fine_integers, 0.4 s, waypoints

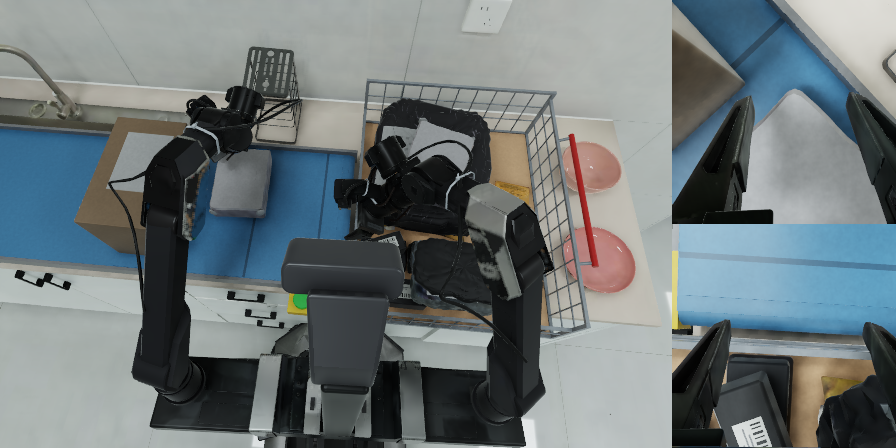R 313 -7 174, -1 59 -81, 100 1 0, 72. L 503 308 155, 44 46 -77, 73 -69 1, 53. Camera -41 2 936, 41 3 -91, 6 -100 0
31263,-739,17352,-18495,-18702,-5992,7224,50307,30771,15493,-25115,-10885,-9106,5270

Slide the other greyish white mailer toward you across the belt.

31263,-742,17351,-18485,-18721,-5994,7276,50647,31370,11535,-25437,-11121,-8313,5380
